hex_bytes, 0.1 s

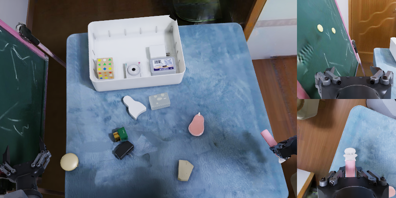R 379 931 282, -13 95 28, -90 0 -44, 24. L -355 884 282, -29 30 91, 95 0 31, 90. Camera 1016, 0 90 43, 100 0 0

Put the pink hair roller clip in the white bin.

74682B7FB8127F27E8FFF800800800800800800000
